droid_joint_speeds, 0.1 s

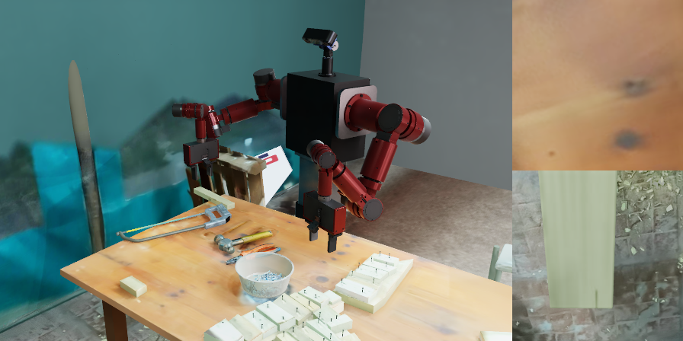R joints 165 -73 24 70 -111 102 -50, 408 -300 100, 0 0 -100, 99 11 0, 66. L joints -114 -89 106 -116 -11 138 -22, 378 433 94, -1 0 -100, -2 -100 0, 77. Camera 1338 1475 844, -53 -78 -34, -83 56 0

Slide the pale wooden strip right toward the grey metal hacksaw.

[-0.16, -0.40, -0.18, -0.12, -0.13, -0.24, 0.32, 0.15, 0.00, 0.00, 0.00, 0.00, 0.00, 0.00, 0.00, 0.01]
